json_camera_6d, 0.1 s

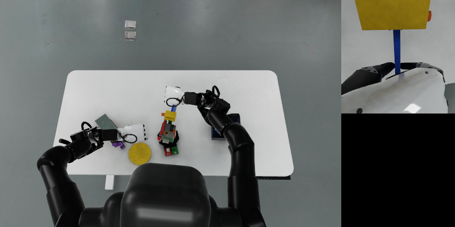R 20 -59 1213, 6 21 98, -97 -23 10, 7, tips -20 121 198, -21 157 219, -32 110 174, -53 115 167, -72 125 156. L -165 133 1237, 2 44 90, 99 -14 5, 61, tips 29 101 189, 31 195 198, 39 126 149, 60 131 142, 82 135 135. Camera 1221, -2 -40 -92
{"right": {"position": [0.020, -0.059, 1.213], "rotation": [-0.250, 0.950, -0.186, -0.967, -0.233, 0.105], "gripper": 0.007, "thumb": [-0.020, 0.121, 0.198], "index": [-0.021, 0.157, 0.219], "middle": [-0.032, 0.110, 0.174], "ring": [-0.053, 0.115, 0.167], "little": [-0.072, 0.125, 0.156]}, "left": {"position": [-0.165, 0.133, 1.237], "rotation": [-0.153, -0.886, 0.438, 0.988, -0.144, 0.054], "gripper": 0.061, "thumb": [0.029, 0.101, 0.189], "index": [0.031, 0.195, 0.198], "middle": [0.039, 0.126, 0.149], "ring": [0.060, 0.131, 0.142], "little": [0.082, 0.135, 0.135]}}

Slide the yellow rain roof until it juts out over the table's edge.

{"right": {"position": [0.020, -0.059, 1.213], "rotation": [-0.251, 0.950, -0.185, -0.966, -0.234, 0.105], "gripper": 0.000, "thumb": [-0.020, 0.121, 0.198], "index": [-0.021, 0.156, 0.219], "middle": [-0.032, 0.110, 0.174], "ring": [-0.053, 0.115, 0.167], "little": [-0.072, 0.125, 0.156]}, "left": {"position": [-0.166, 0.137, 1.248], "rotation": [-0.156, -0.885, 0.439, 0.988, -0.147, 0.055], "gripper": 0.058, "thumb": [0.029, 0.100, 0.189], "index": [0.031, 0.195, 0.198], "middle": [0.039, 0.126, 0.149], "ring": [0.060, 0.131, 0.142], "little": [0.082, 0.135, 0.135]}}
